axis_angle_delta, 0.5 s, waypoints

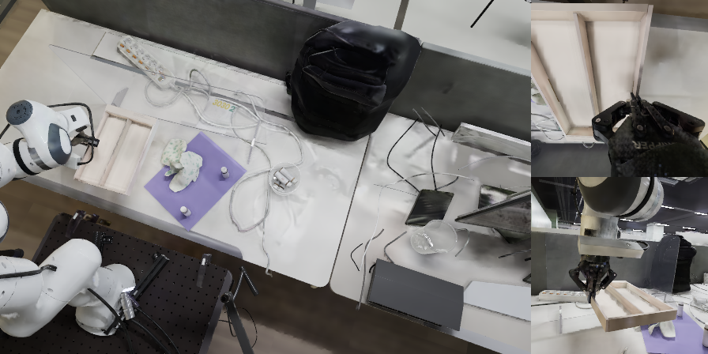R 418 238 168, 16 4 -99, -5 100 4, 6. Camera 172 -488 1243, 29 10 -95, 32 -95 0

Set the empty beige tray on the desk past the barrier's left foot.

position: -0.2 19.9 -1.4; rotation: -0.65 0.42 -0.63 3.3; gripper: 0.0
